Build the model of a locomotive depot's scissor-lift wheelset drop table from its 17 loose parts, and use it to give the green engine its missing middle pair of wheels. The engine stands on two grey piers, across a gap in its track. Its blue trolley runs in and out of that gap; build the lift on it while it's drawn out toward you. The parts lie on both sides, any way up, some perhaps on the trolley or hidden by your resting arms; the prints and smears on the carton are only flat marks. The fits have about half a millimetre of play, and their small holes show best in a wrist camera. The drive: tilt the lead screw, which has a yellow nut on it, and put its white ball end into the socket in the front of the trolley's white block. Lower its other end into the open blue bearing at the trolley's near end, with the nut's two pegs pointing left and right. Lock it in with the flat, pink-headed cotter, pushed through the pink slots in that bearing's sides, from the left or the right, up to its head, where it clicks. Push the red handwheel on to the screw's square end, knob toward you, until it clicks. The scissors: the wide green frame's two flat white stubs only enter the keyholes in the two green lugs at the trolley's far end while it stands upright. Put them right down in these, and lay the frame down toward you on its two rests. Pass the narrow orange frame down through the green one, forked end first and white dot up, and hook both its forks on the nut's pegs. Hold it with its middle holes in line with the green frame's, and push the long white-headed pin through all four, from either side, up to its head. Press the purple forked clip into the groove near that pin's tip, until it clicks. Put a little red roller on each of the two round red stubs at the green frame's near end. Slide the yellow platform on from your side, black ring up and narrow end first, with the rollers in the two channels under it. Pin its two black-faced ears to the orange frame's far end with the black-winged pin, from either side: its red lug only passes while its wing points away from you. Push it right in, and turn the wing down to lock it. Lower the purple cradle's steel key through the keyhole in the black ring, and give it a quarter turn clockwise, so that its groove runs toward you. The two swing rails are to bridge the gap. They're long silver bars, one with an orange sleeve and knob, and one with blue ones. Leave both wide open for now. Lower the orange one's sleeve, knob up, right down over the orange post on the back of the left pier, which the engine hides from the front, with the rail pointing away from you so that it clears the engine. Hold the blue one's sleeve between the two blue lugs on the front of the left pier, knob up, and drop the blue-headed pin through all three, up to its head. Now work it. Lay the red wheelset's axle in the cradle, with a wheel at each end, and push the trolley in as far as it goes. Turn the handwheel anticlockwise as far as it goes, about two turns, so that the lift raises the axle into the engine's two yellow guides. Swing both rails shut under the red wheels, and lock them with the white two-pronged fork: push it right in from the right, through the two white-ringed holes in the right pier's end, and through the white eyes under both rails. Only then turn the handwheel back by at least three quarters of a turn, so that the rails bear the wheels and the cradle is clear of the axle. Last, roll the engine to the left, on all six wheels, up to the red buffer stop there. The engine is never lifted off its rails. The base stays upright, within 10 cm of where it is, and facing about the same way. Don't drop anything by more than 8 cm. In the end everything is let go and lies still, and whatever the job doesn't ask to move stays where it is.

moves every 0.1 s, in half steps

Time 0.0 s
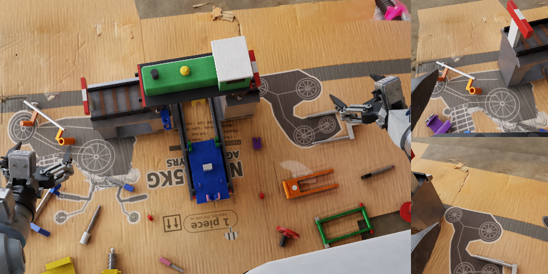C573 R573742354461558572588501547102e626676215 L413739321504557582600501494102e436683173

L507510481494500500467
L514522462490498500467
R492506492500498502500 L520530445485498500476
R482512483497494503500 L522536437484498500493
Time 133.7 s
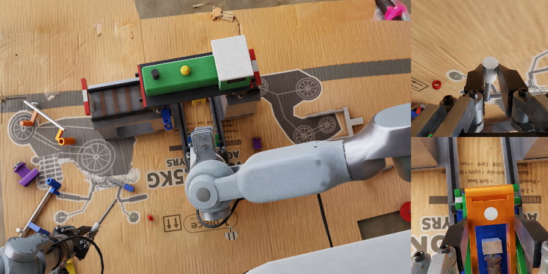C573 R496783327498590544599496515046e580680302 L430790280530590530416510554015e448693182

L550486554492534490490
L550486556492534490490
L529494534495520495490
L525494531497518495490
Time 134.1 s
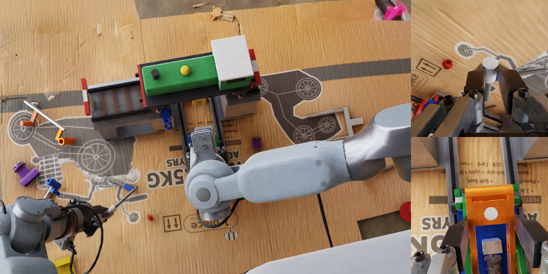C573 R496783327498590544599496515046e580680302 L439788289540589519429517569015e439695194

L529496524493522494490e457500547
L529490534495522495490e454498552
L514496520497512497490
L513498514497510497490
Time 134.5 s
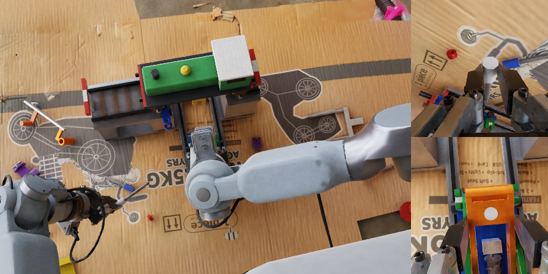C573 R496783327498590544599496515046e580680302 L444787293545588511439522576015e433695201

L516498512497510495490
L514494518499510498490
L509496515499508498490e475494525
L509496513499508498490e472492522
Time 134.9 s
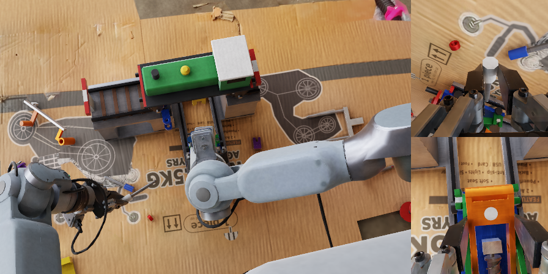C573 R496783327498590544599496515046e580680302 L447786296548587507444524580015e431695206

L504498509496508499490
L510498511497506497490
L507498512499506498490
L504498507
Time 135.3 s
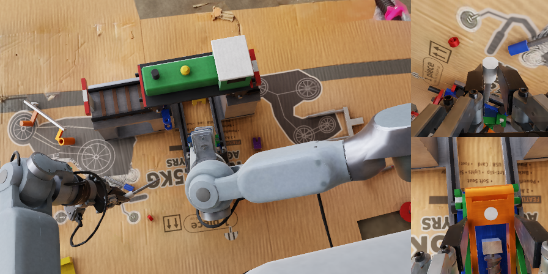C573 R496783327498590544599496515046e580680302 L449786298549587503448526581015e429695210

L501498502
hold
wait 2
L501496519504500501490
L502492540508500500490
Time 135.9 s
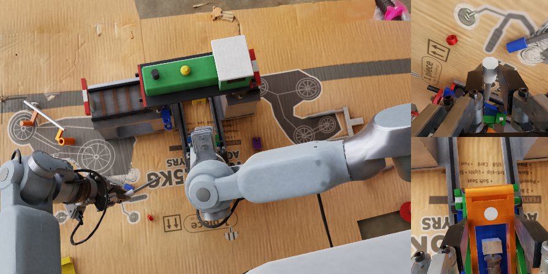C573 R496783327498590544599496515046e580680302 L449785300549587504449525582015e429695212

L507488562514502501490
L507486570516502502490
L510488560512502501490
L513490549508506500490
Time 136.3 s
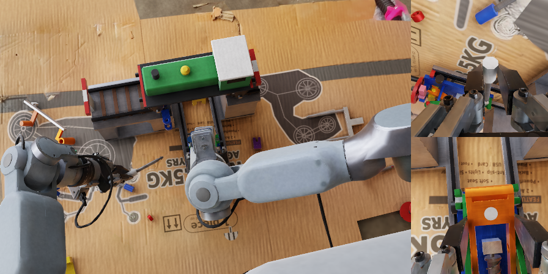C573 R496783327498590544599496515046e580680302 L451783312549586511450517585015e430696217

L516492541504508499490
L517492537504508499490
L513494530504508499490e491496529
L511496523502506499490e490494522
